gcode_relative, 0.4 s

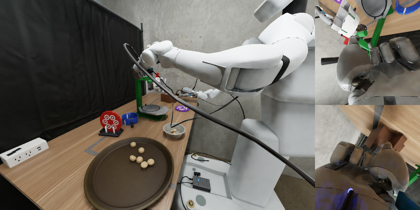R 494 -486 79, 81 -5 -58, -54 30 -79, 40, tips -24 -131 245, -20 -182 246, -3 -140 142, 17 -141 135, 35 -148 125. L 610 91 330, -7 -63 -77, 100 -4 -5, 39, tips -62 141 224, -61 190 226, -30 149 127, -9 151 124, 10 157 116. Camera 279 780 407, 33 -88 -34, -94 -35 -1

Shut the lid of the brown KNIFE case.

T1 G91 G1 X-10.8 Y4.7 Z-0.1 A0.0 B0.0 C0.0 S42.7
T2 G91 G1 X0.0 Y0.0 Z0.0 A0.0 B0.0 C0.0 S41.5
